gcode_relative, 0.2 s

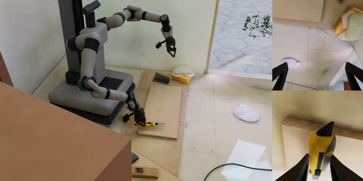R 397 -152 67, 32 16 -93, -42 91 1, 32. L 448 368 348, 30 9 -95, -28 96 1, 89. Camera 843 -1511 1309, -28 77 -56, 94 34 0

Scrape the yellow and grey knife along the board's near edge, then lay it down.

T1 G91 G1 X-0.7 Y4.0 Z-6.7 A0.0 B0.0 C0.0 S0.0
